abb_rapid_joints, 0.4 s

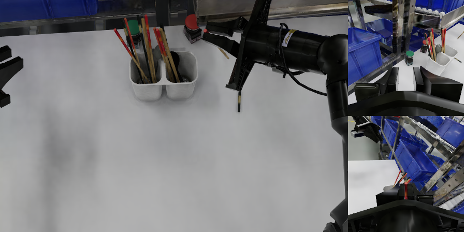R joints 4 112 -111 58 64 91, 473 -93 349, 42 79 -44, 90 -31 31, 5. L joints 17 104 -81 -69 60 -91, 466 276 262, 65 -63 -44, -66 -75 9, 21. Camera 108 -30 1019, 31 0 -95, 1 -100 0
T_ROB_R: MoveAbsJ [4.5,111.9,-110.6,57.9,64.2,90.6], vmax, fine, tool0;
T_ROB_R: g_MoveTo 4.7;
T_ROB_L: MoveAbsJ [17.2,103.7,-81.1,-68.9,59.5,-91.5], vmax, fine, tool0;
T_ROB_L: g_MoveTo 21.0;

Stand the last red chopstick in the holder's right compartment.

T_ROB_R: MoveAbsJ [5.8,115.8,-115.0,72.7,63.0,101.5], vmax, fine, tool0;
T_ROB_R: g_MoveTo 0.0;
T_ROB_L: g_MoveTo 21.4;
